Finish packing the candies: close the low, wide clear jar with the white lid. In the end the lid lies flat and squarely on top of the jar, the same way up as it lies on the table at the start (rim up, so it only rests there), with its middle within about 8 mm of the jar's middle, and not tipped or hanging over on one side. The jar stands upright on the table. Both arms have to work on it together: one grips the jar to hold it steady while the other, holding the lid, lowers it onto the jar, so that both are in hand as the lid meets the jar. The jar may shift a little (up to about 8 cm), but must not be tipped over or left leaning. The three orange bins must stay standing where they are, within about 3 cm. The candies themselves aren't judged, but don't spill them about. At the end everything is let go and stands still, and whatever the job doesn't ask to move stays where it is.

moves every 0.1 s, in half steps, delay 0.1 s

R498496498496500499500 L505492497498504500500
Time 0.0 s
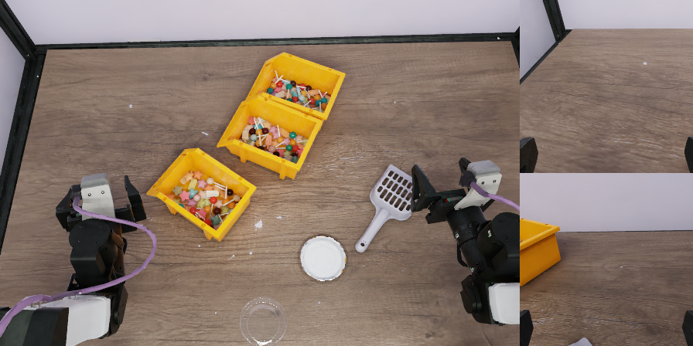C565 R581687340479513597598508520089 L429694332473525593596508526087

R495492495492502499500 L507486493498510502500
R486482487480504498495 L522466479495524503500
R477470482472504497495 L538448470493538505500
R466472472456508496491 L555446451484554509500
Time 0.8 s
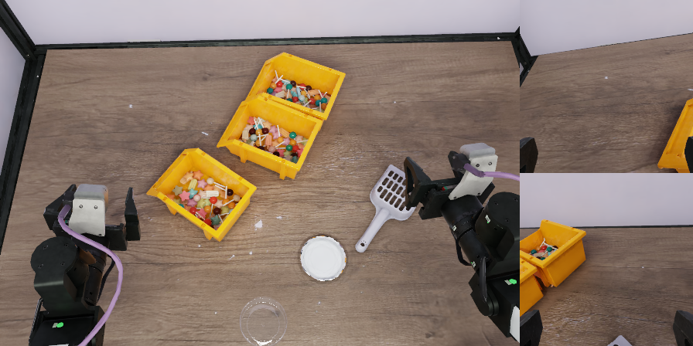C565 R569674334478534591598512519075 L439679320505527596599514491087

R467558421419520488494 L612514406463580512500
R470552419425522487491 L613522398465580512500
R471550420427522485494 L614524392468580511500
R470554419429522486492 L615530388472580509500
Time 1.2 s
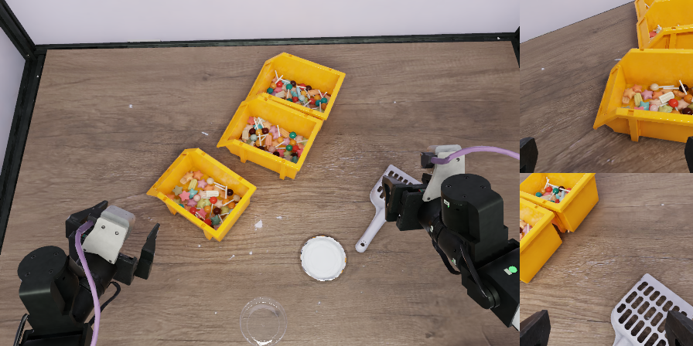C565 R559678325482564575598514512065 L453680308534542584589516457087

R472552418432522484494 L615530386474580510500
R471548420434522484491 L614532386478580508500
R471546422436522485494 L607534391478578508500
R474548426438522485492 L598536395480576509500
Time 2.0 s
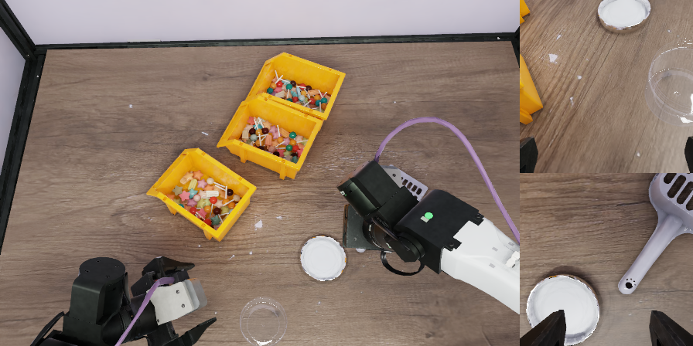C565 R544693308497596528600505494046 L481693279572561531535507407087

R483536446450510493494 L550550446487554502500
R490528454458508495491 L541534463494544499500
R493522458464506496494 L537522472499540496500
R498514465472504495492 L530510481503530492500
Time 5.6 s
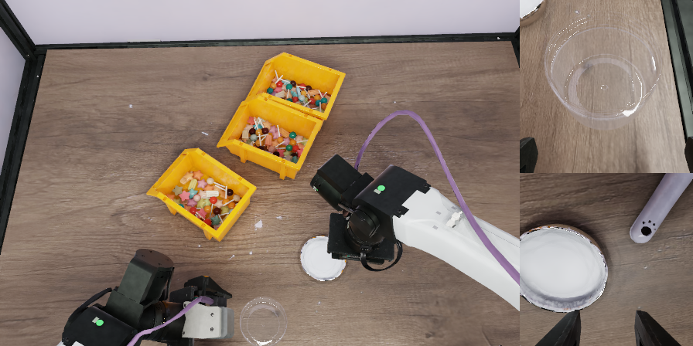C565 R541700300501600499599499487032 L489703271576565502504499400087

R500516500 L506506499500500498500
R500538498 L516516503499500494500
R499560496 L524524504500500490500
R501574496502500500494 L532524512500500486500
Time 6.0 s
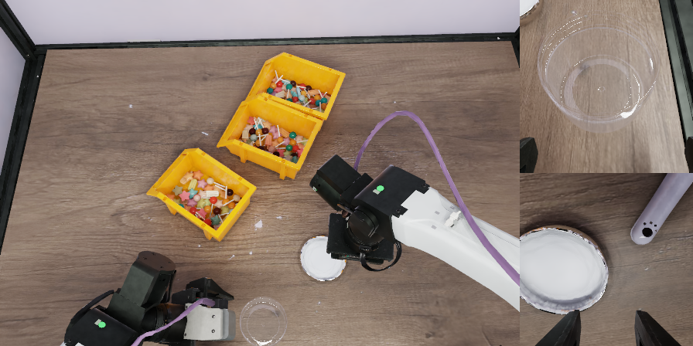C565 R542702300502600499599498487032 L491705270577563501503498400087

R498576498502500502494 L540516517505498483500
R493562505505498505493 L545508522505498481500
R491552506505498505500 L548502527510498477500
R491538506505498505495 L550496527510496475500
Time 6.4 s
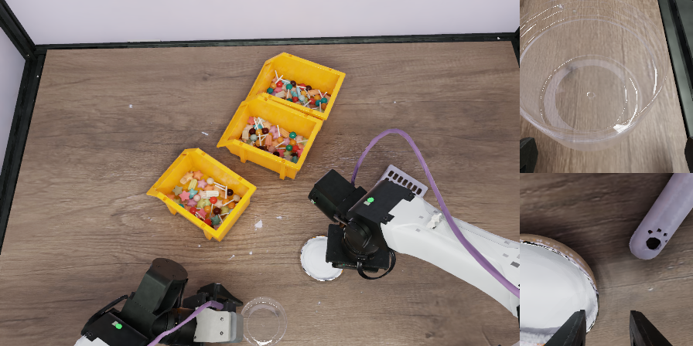C565 R542712299503600498599497487024 L495711269580559499502495400087

R493530505505498505500 L548494525510496475500
R496522501 L544486524510496477500
R498516500 L540478527512496478500
R496512499 L530478526511496482500
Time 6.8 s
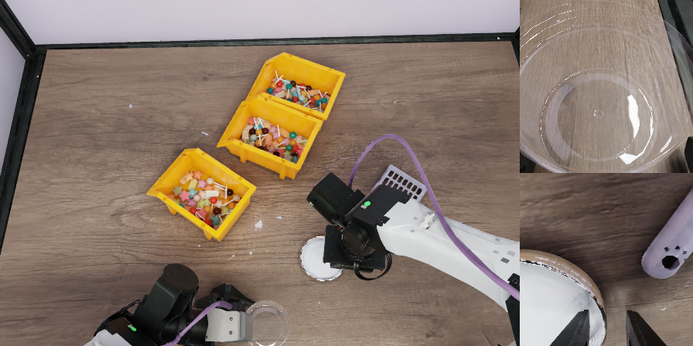C565 R542714300501600499599499487021 L501713270585553499502495400087

R496508499 L523482520509496485500
R498508498 L515484517508496491500
R498508498 L510488512507498495500
R498508498 L506492509505498497500
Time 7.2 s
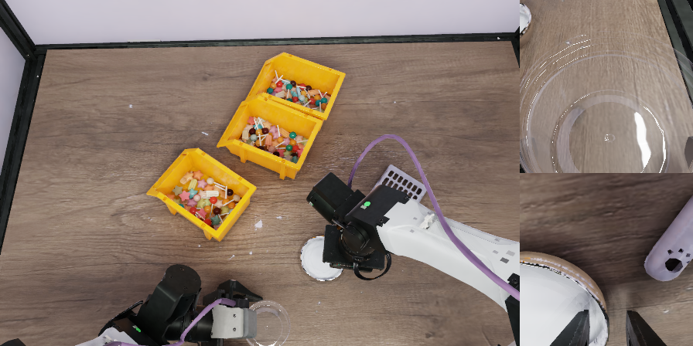C565 R541714300501600500599499487021 L503711271587548501503497400087

R498508498 L504494511
R498508498 L502494511
R498508498 L503496509
R500506498 L503498509
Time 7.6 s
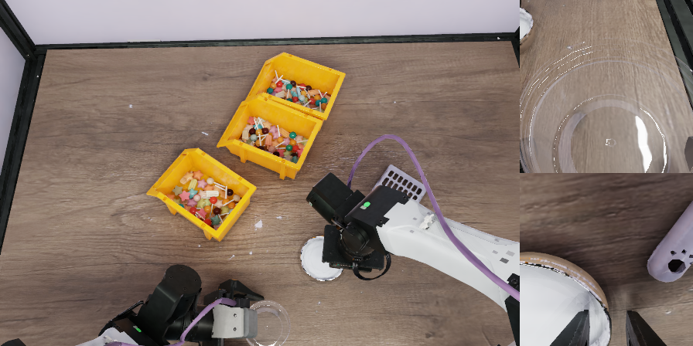C565 R541715300500600500599500487021 L503711271588548501503497400087

R502504498 L503498509
R502504498 L503498509
R502504498 L501498508
R502504498 L501500508
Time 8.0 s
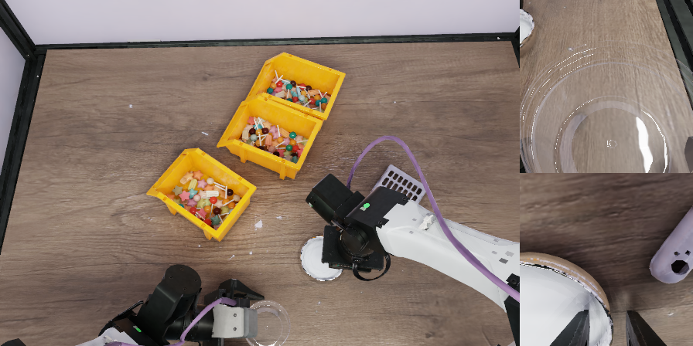C565 R541715300500600500599500487021 L504711271588548501503497400087

R502504498 L501500506
R502504498 L501500506
R502504498 L501500506
R502504498 L501500506
R502502498 L501500506
L501500506
L501500506
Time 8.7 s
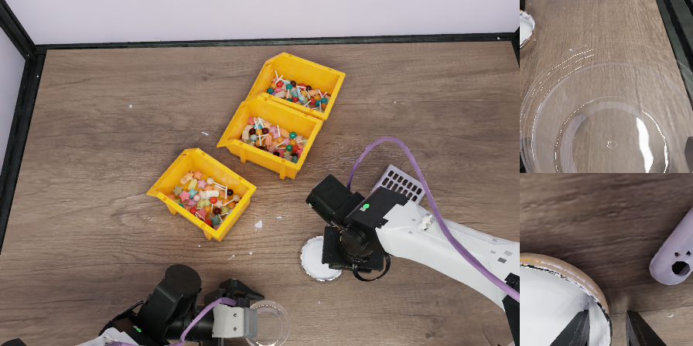C565 R541715300500600500599500487021 L504711271588547501503498400087

L501500506
L501500506
L501500506
L501500506
L501500506
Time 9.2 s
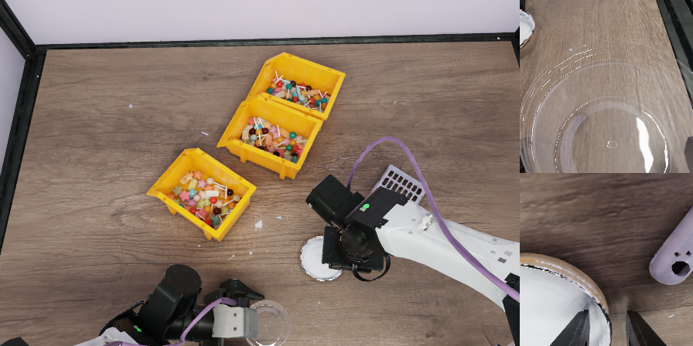C565 R541715300500600500599500487021 L504711271588547501503498400087

L499498506
L499498506
L500498502
L500500500500500500500
R500498500500500500495 L500500500500500500495
R500500500500500500495 L500500500500500500495
R500500500500500500492 L500500500500500500492
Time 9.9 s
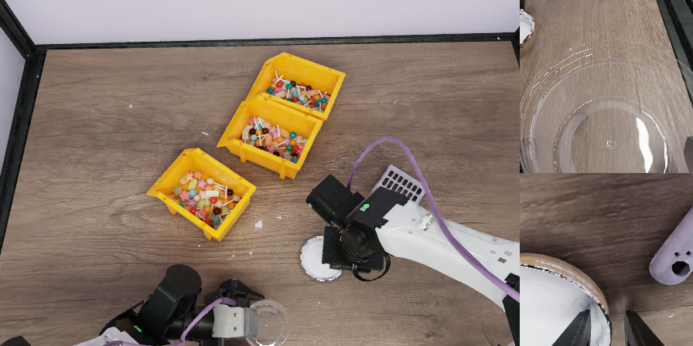C565 R541715300500600500599500487017 L504711271588547501503497400083

R500498500500500500493 L500500500500500500492
R500498500500500500494 L500500500500500500492
R500500500500500500495 L500500500500500500495
R500500500500500500495 L500500500500500500495
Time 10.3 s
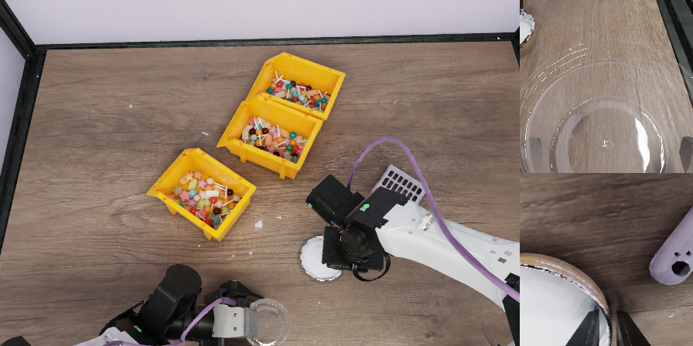C565 R541715300500600500599500487007 L504711271588547501503497400081

R500500500500500500495 L500500500500500500506
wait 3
R500498500500500500506
R500486500
R500474500
R497440493500496500500
R494404487500492500500
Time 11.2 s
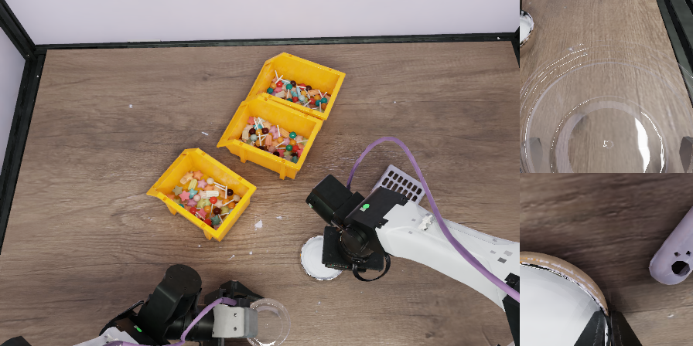C565 R542715299501600499599499487004 L504711271588547501503497400081

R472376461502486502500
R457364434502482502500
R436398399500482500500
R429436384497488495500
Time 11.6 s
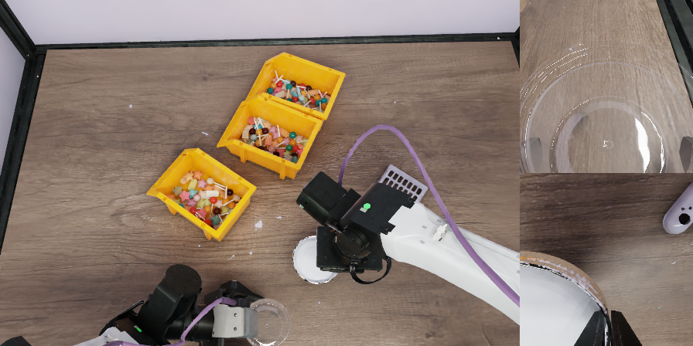C565 R533699293498600502600502499003 L504711271588547501503497400081

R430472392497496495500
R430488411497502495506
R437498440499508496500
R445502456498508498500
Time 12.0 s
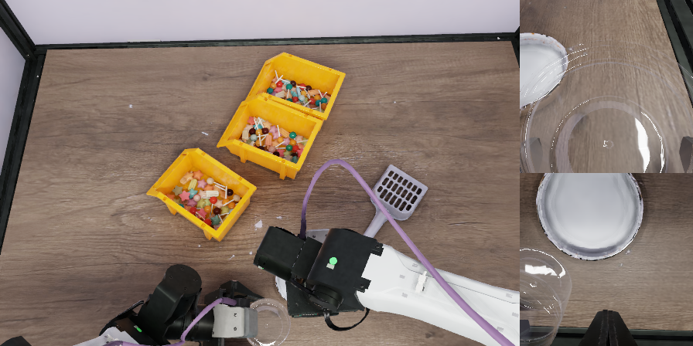C565 R521697276500600500600500507000 L504711271588547501503497400081

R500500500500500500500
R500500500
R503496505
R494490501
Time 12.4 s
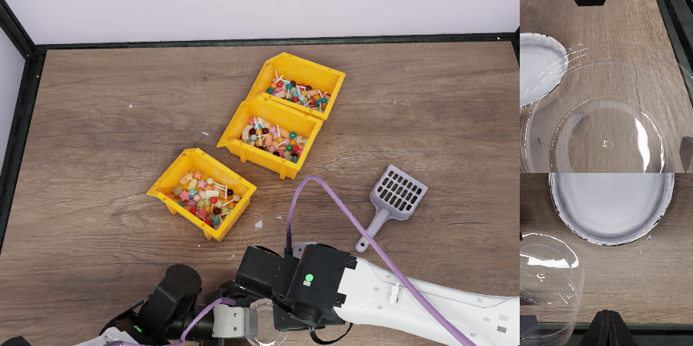C565 R520699274503600499600498507000 L504711271588547501503497400081

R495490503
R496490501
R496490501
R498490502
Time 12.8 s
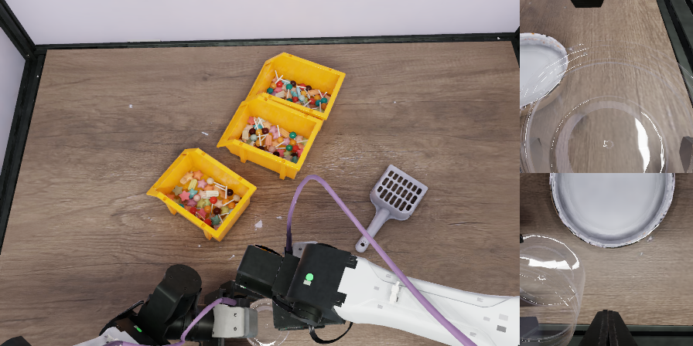C565 R519699274502600499600498507000 L504711271588547501503497400081

R498488502
R504482513502502502530
R510476524502504502530
R531474556501506504521
R548474586503506505500
R553478591503506505500
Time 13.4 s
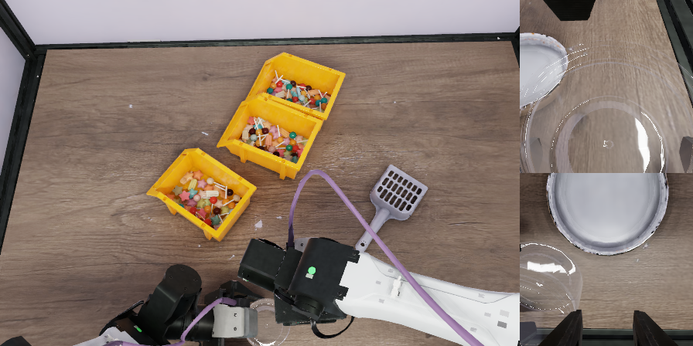C565 R522699280502600499600498505030 L504711271588547501503497400081

R549484578503502505500
R532492546503498505500
R521498528503496505500
R508494514503496505500
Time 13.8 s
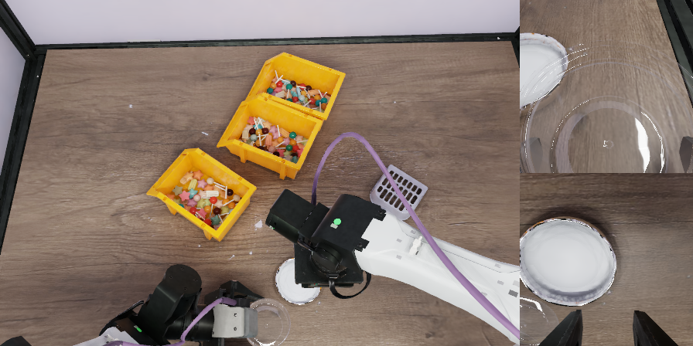C565 R529700290502600498600498502030 L504711271588547501503497400081

R502488511505498507500
R498484510505500507500
R500484510505502507500
R500484510503502507500
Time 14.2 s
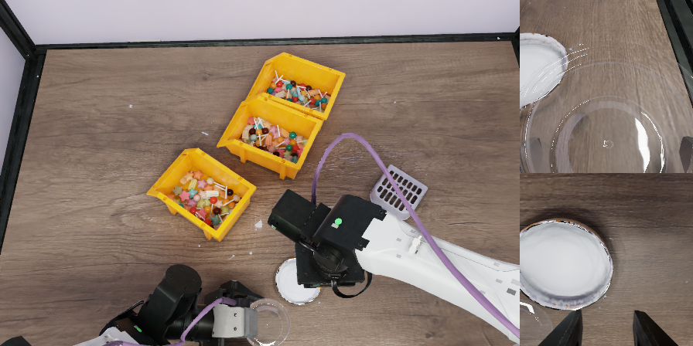C565 R529701290502600499600498504030 L504711271588547501503497400081

R501484508503502505500
R501484508503502505500
R501484506503502505500
R501484508503502505500
R501484506503502505500
R501484508503502505500
R501484506503502505500
R501484506503502505500
R501484508503502505500
R501484508503502505500
R501484508503502505500
R501484506503502505500
R501484508503502505500
R501484506503502505500
R501484506503502505500
R501484506503502505500
R501484506503502505500
R499484506503502505500
R499486504503502505500
R500490502
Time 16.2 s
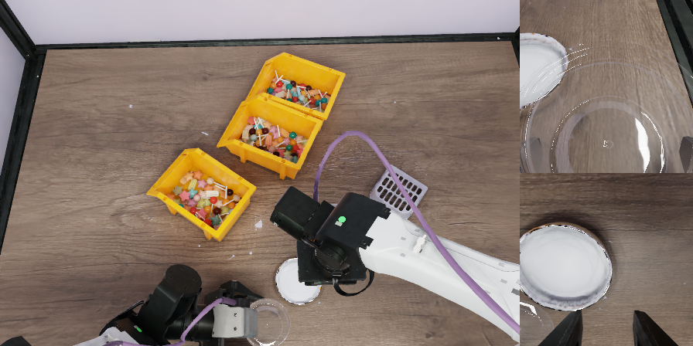C565 R529699291500600500600500503030 L504711271588547501503497400081

R500494502
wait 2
R500504502
R500512502
R500534500
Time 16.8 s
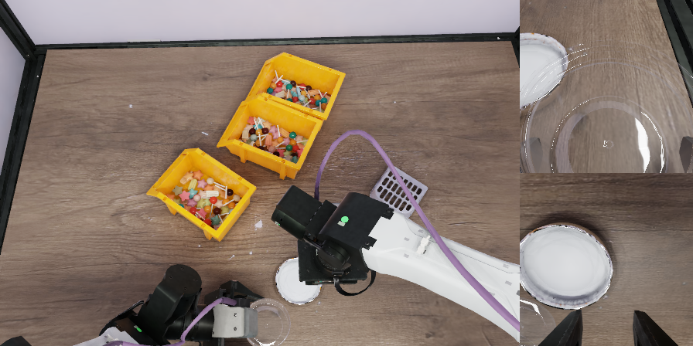C565 R529699291500600500600500503030 L504711271588547501503497400081

R500554500
R498564500500500500496
R493566505
R491562506502500502495
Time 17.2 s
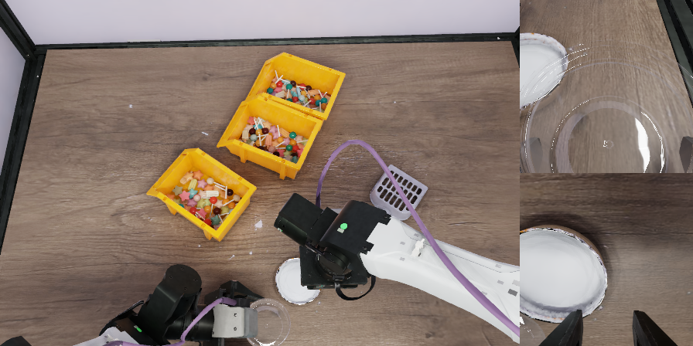C565 R530705290499600500600501503027 L504711271588547501503497400081

R493562505
R493550503500500500495
R493538505
R495528503
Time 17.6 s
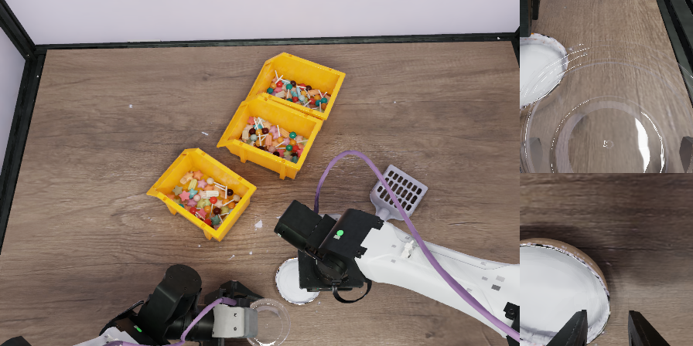C565 R529711291498600501600502503022 L504711271588547501503497400081

R498524500
R500520500
R500518500497500495500
R500518498497500495500
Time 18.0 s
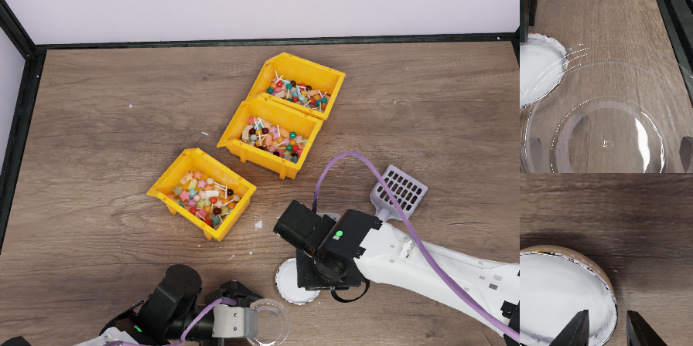C565 R529712291497600502600503503022 L504711271588547501503497400081

R500518500497500495500
R500516500
R500516500497500495500
R500516500
R500516500
R500516500
R500516500
R498512500
R498504502
R495498503
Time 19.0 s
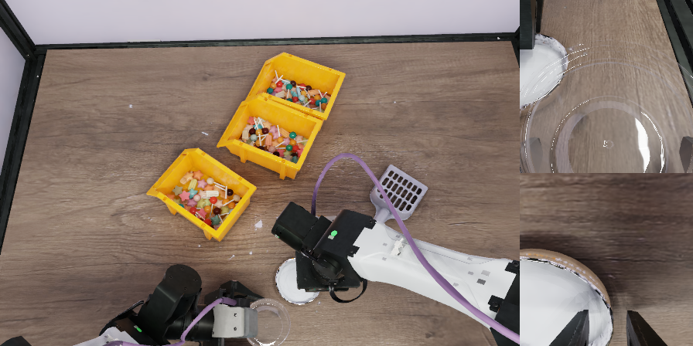C565 R529714291500600500600500503022 L504711271588547501503497400081

R495496503
R495496503
R495496503
R495496503
R495496503
R495496503
R495496503
R496498501
hold
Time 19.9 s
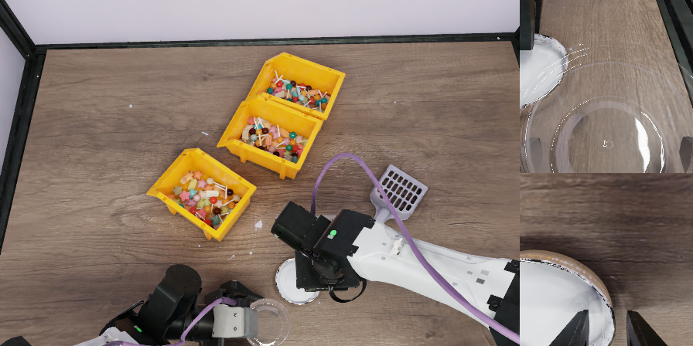C565 R529714291499600500600501503022 L504711271588547501503497400081

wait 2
R500502498
R503506496
R503508496
R503512496
R505514495
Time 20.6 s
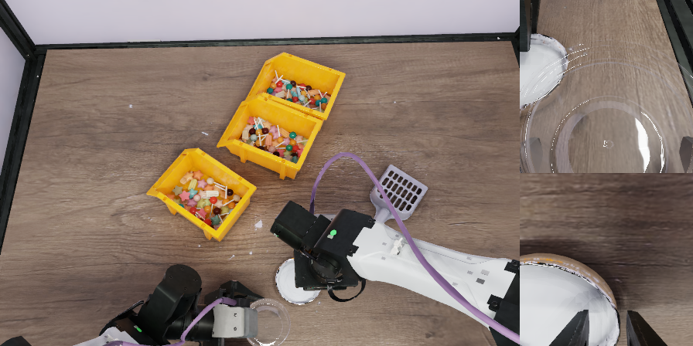C565 R528714292498600501600502503022 L504711271588547501503497400081

R507516493
R510518492
R512520490
R514522490495500495500
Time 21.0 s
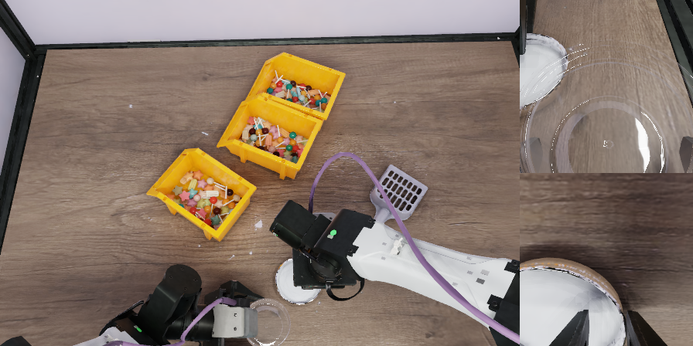C565 R527714292497600502600503503022 L504711271588547501503497400081

R516522489495500495500
R516522489495500495500
R515522486495500495500
R514522488495500495500
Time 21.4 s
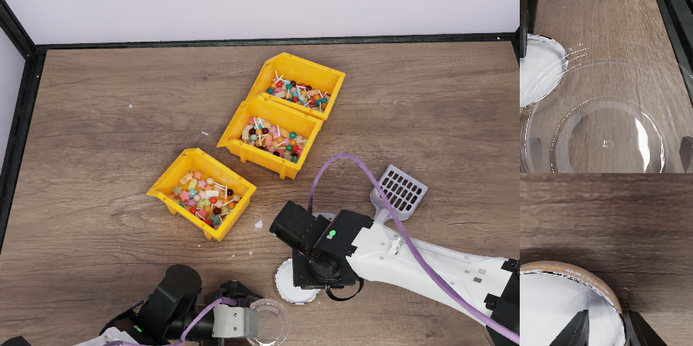C565 R527715292497600502600503503022 L504711271588547501503497400081

R514524488495500495500
R515522486495500495500
R517520487495500495500
R515516486495500495500
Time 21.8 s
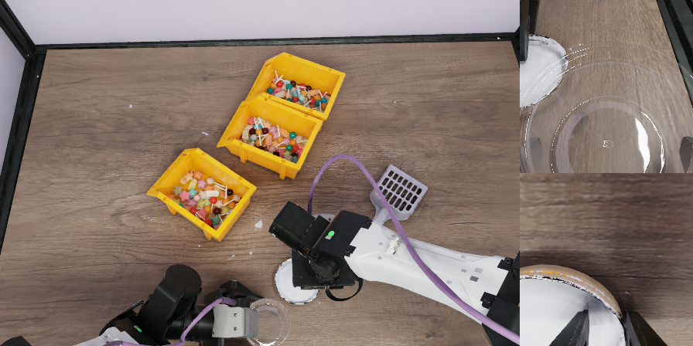C565 R527716292497600502600503503022 L504711271588547501503497400081

R515516486495500495500
R514516488495500495500
R514516488495500495500
R514516488495500495500
R514516488497500495500
R514516488497500495500
R514514488495500495500
R500500500500500500500
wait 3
R507500495497488495500
R516500493495474491500
R516500493495476491500
R516500493495482491500
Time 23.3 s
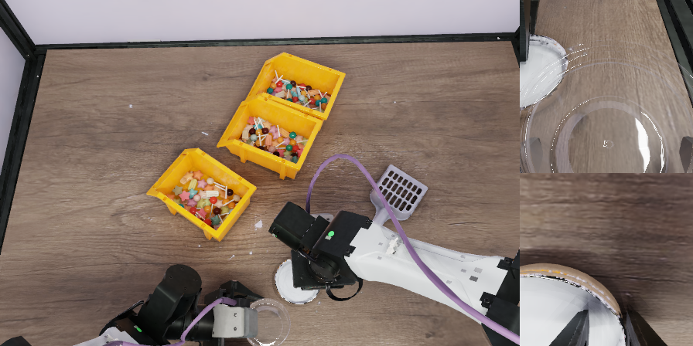C565 R527716292497600502599503510022 L504711271588547501503497400081

R514500492495492493495
R514500492495496493495
R513500494495498493492
R511500494495498493492
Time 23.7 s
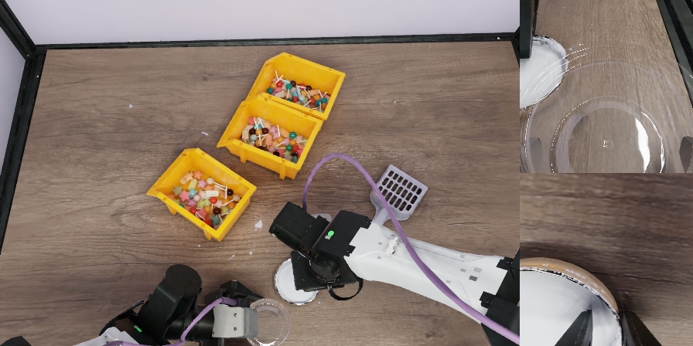C565 R528716292498600501599502513016 L504711271588547501503497400081

R511500496497498493493
R509500495497500495495
R509500495497500495495
R509502495497500495495
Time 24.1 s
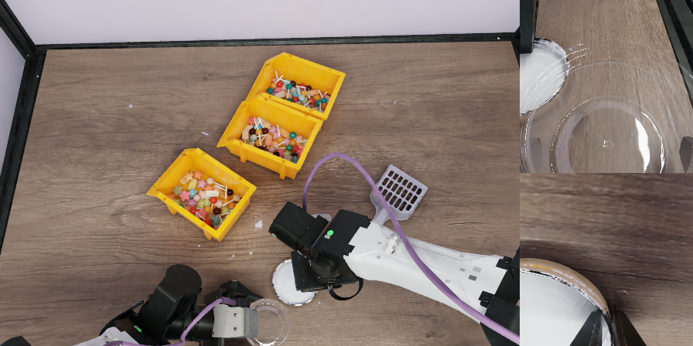C565 R528716292499600501599501514005 L504711271588547501503497400081

R509502495
R509500495
R509500495
R509500495
R509500495497500495506
R509502495
R509502495
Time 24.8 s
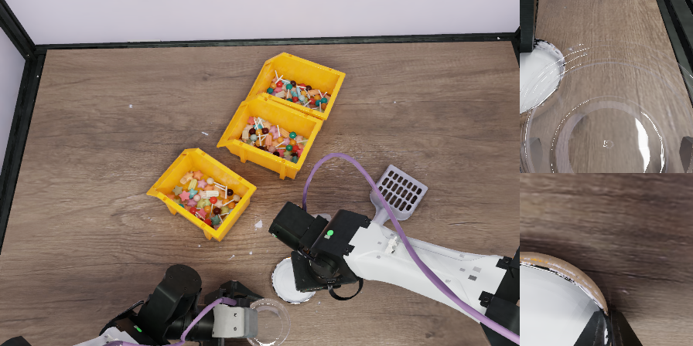C565 R528716292499600501599501514004 L504711271588547501503497400081

R509500497
R509500497
R507502497
R507502497
R507500497
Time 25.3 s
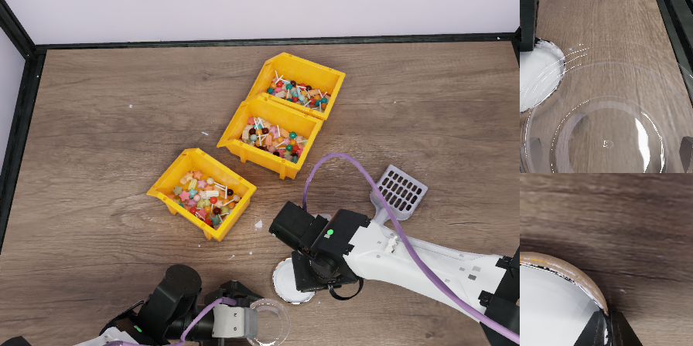C565 R528715292500600500599500514004 L504711271588547501503497400081

R507502497
R507500497
R507502497
R507500497
R507502497
R507502497
R507502497
R507500497
R507502497
R507502497
R507502497
R505500497
R507502497
R505502497
R505502497
R505502497
R505502497
R504494499
R504488501
R505468505
R506448509
R505426509502502502500
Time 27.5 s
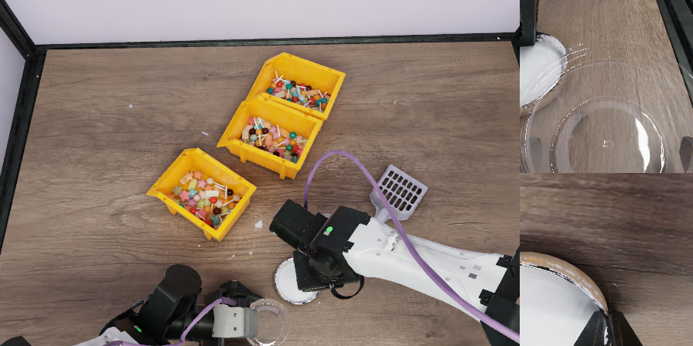C565 R529713292502600499599498513004 L504711271588547501503497400081

R507410505
R507396497503504505500
R504388490505504505500
R497396471503506505500
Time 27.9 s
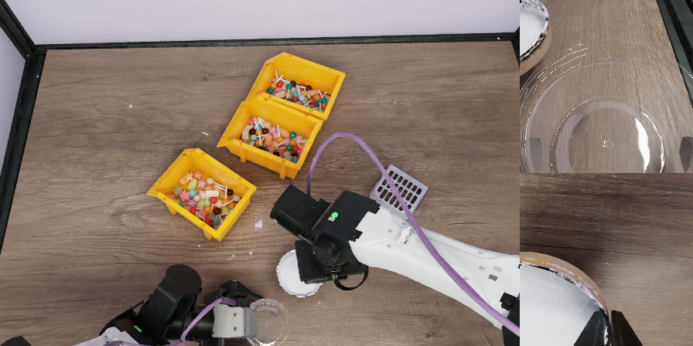C565 R530702293502600499599498512004 L504711271588547501503497400081

R494408454502506502500
R484436432502508502500
R472456418502508502500
R462480416504510503500
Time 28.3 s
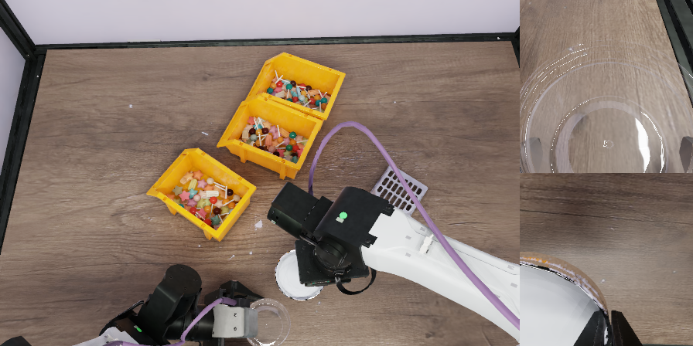C565 R528693286503600498599497511004 L504711271588547501503497400081

R454496425503512505500
R454506439505514507500
R454516451505514507500
R457522468505514507500
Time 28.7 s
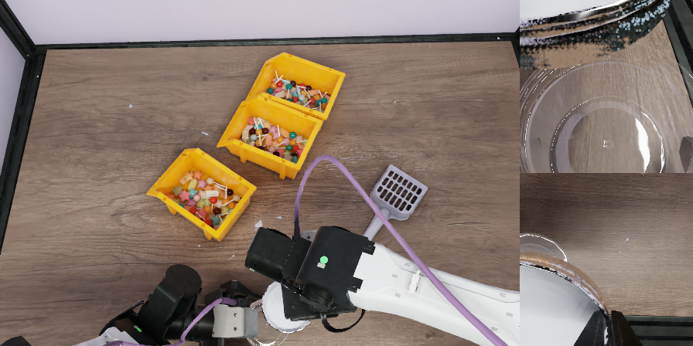C565 R522693275503600498600497509004 L504711271588547501503497400081

R457528476503512505500
R466524486503510505500
R471516491503508507500
R474506495505506509500
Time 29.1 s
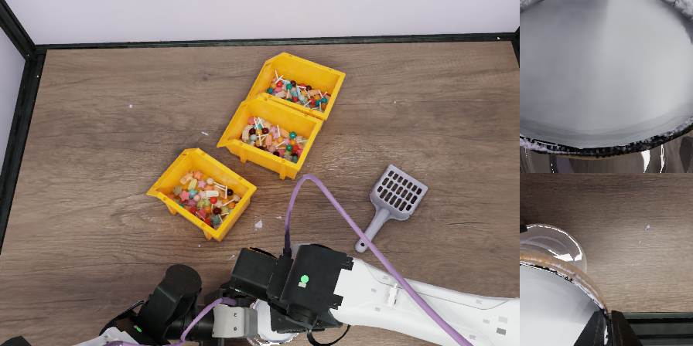C565 R519697272504600498600496505004 L504711271588547501503497400081

R478500496505504509500
R483500495505502507500
R483500495503500507500
R485500495503500507500
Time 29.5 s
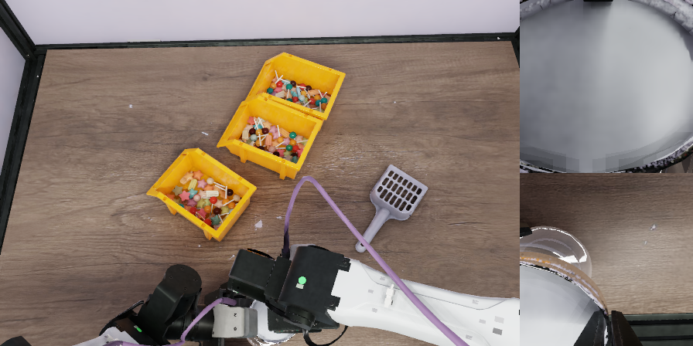C565 R518697272504600498600497504004 L504711271588547501503497400081

R485500495503500507500
R484500497503500507500
R485500495503500507500
R485500495503500507500
R485500495503500507500
R484500497503500507500
R485500495503500507500
R487500496503500507500
R489500496
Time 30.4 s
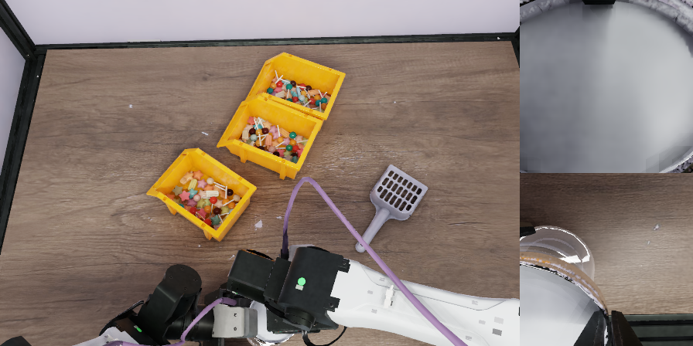C565 R517697272503600499600497504004 L504711271588547501503497400081

R490500496
R490500496
R492500497
R492500497
R492500497
R492500497
R492500497
R494500497
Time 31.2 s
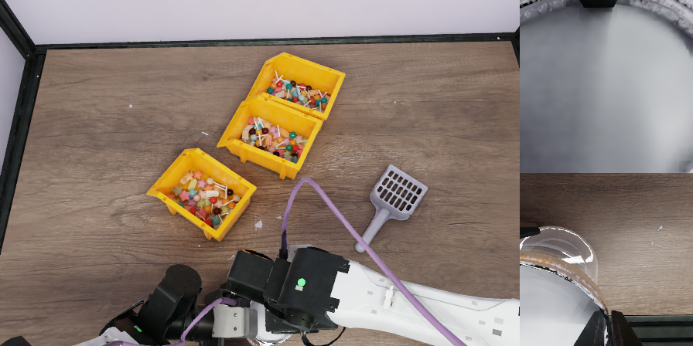C565 R516697272501600499600499504004 L504711271588547501503497400081

R496500497
hold
hold
hold
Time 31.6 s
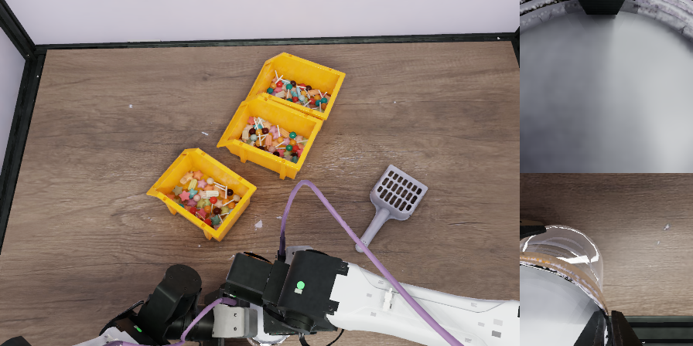C565 R516698272501600499600499504004 L504711271588547501503497400081

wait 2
R503502496
R501504494
R499506494
R497504495
